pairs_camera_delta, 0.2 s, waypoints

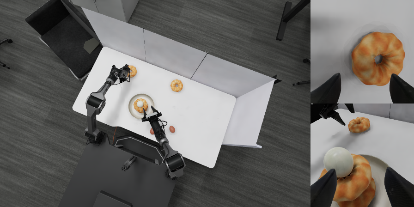R -50 39 1248, -38 -77 52, 92 -28 25, 55. L -224 -230 1377, 13 -13 98, 37 -91 -17, 56. Camera 1387, 0 -20 -98

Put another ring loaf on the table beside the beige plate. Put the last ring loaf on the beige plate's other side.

R: position x=+47 y=-50 z=+24 rotation rx=-19.7 ry=-11.6 rz=+19.7 grip=-1 | L: position x=+0 y=+0 z=+0 grip=+1
